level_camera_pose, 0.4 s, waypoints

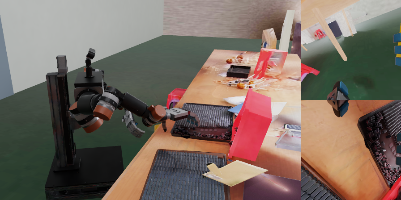R 149 764 1585, -2 100 3, -99 -2 -14, 142, tips -102 -33 150, -164 -200 127, -134 -218 125, -105 -237 123. L -113 1155 2446, 83 38 41, 41 7 -91, 144, tips -104 36 147, -157 204 127, -127 221 126, -95 234 127. Base. Head 0 24. Camera 854, 0 34 94, 100 0 0
R537691646498600503401498486142t500500500i500500500m500500500r500500500 L472789861583538541541507409144t500500500i500500500m500500500r500500500 B500500500 E500500

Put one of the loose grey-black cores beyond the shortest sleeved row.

R537691646498600503401498487142 Li500501500 B520499518
